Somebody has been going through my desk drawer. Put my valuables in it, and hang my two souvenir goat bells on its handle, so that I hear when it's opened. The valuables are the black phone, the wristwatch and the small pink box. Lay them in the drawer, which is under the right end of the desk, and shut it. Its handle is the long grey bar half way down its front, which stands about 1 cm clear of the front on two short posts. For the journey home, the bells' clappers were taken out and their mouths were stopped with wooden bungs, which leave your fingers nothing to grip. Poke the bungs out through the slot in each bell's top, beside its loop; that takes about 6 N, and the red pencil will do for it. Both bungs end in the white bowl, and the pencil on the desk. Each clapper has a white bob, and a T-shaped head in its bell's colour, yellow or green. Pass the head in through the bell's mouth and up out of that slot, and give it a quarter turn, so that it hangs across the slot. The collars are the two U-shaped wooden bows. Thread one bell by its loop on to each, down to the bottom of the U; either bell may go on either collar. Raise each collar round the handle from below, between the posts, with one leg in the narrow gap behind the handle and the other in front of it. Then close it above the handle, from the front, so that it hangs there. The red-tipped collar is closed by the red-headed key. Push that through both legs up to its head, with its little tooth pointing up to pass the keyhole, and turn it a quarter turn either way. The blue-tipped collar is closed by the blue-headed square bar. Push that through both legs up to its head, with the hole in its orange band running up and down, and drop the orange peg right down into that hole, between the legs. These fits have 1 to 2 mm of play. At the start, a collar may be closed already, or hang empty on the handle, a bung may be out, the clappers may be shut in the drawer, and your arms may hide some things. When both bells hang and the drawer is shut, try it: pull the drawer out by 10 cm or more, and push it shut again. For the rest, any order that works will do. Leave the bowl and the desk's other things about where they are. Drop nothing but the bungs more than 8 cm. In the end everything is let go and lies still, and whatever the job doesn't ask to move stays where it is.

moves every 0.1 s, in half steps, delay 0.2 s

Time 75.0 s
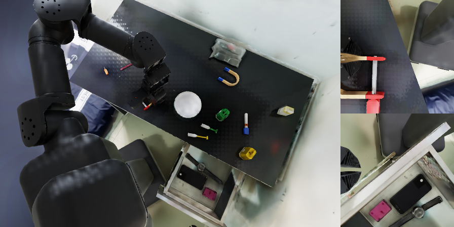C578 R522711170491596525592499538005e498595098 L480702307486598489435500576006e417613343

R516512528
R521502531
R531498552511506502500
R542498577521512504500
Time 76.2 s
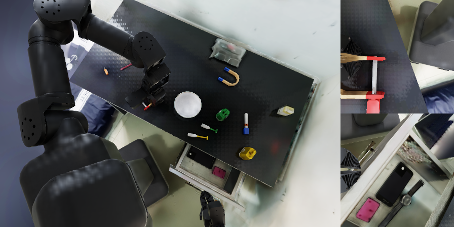C578 R539717206490583554599501517002e522620105 L480702307487598489435500576006e417613343

R546498578521514501500
R546498575516512500500
R544496574511506497500
R545494572507502497500
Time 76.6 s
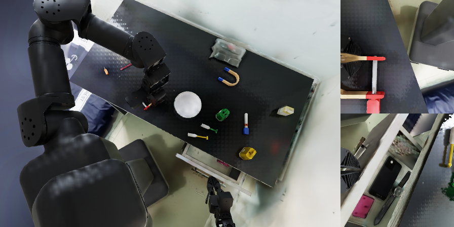C578 R548718222495574568600501506002e528628111 L480702307487598489435500576006e417613343

R534494551
R524494534e511528521
R517500522e505524515
R514500523
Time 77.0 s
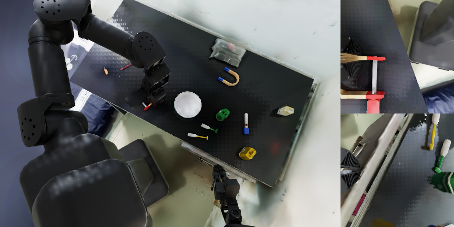C578 R555717234497571571600500504002e534635118 L480702307487598489435500576006e417613343

R510498518
R509496512
R505494503
R502492497
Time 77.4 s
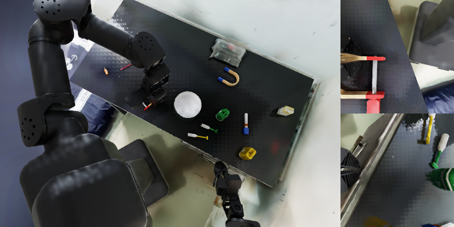C578 R556717237497571570600500504002e535639120 L480702307487598489435500576006e417613343

R490480475
R474470454
R480482467
R491494492
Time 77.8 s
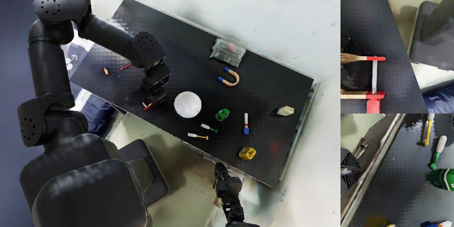C578 R555715234497571571600500504002e533636118 L480702307487598489435500576006e417613343

hold
hold
hold
R497452493 L500472500
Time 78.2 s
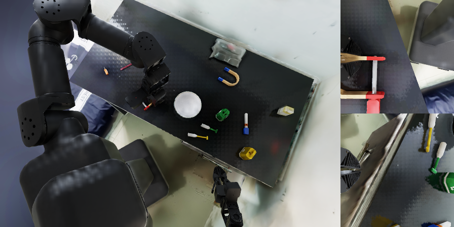C578 R554713232497571571600500504002e531632114 L480702307487598489435500576006e417613343

R494404487 L500444500
R500398493 L513428489497492498494
R498422496 L524426484495482497494
R498460496 L540424473489464498494
R501486498 L554420462486448501494
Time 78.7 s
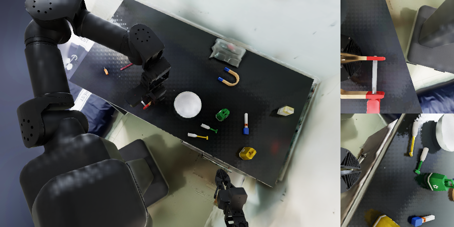C578 R553698230497571571600500504002e529626111 L480691306486598487431500572006e414611342

L558424463486444501494
L555428463485446498494e498496499
L552440469486444496494e494504499
L549452474483444497494
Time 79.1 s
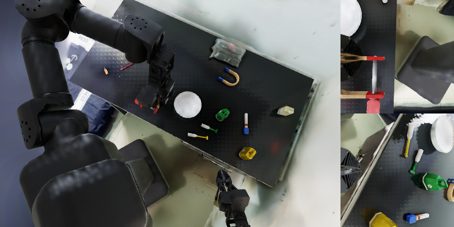C578 R552694229497571571600500504002e528624110 L491676299494596473409506541006e413608342

L546466482483444497494
L545472488484444495494
L540482492484444495494
L539488498485444493494
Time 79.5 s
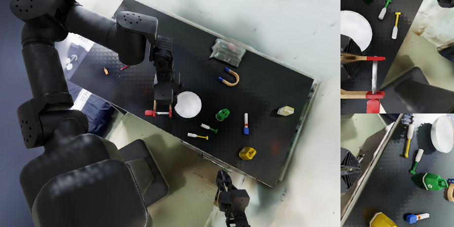C578 R552694229497571571600500504002e528624110 L502667295511592462401510497006e412608342

L536496503489446495494
L535498505489446498494
R494494510502502501505 L529502506492448502494e520500503
R487490520502502501505 L523508509494450506494e528498503
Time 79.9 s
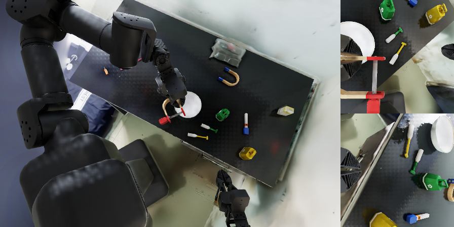C578 R552694229497571571600500504002e529624111 L510666295531587461412511455006e412607341

R468476548503502502508 L518512509496456507494
R454464568505504503507 L514512511500460512494
R446456577508502502511 L511514513501462514494
R449456576508504502508 L509514515501464517494
